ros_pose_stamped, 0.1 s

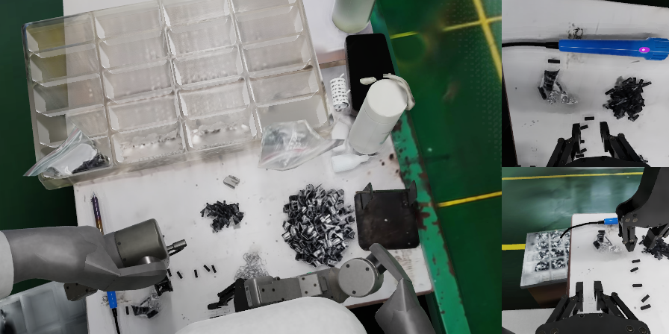R 177 64 42, 0 93 -37, 100 0 0, 14. L 262 142 40, 0 0 -100, 99 15 0, 25. Camera 105 17 1117, 28 -5 -96, -19 -98 0
right_pose: {position: {x: 0.1769, y: 0.0638, z: 0.0421}, orientation: {x: -0.583, y: -0.587, z: -0.398, w: 0.396}}
right_gripper: {position: 0.0140}
left_pose: {position: {x: 0.2621, y: 0.1417, z: 0.0401}, orientation: {x: -0.653, y: -0.758, z: -0.001, w: 0.002}}
left_gripper: {position: 0.0253}

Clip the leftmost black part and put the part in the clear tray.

right_pose: {position: {x: 0.1777, y: 0.0622, z: 0.0314}, orientation: {x: -0.584, y: -0.587, z: -0.397, w: 0.397}}
right_gripper: {position: 0.0137}
left_pose: {position: {x: 0.2618, y: 0.1405, z: 0.0306}, orientation: {x: -0.653, y: -0.757, z: -0.002, w: 0.002}}
left_gripper: {position: 0.0247}
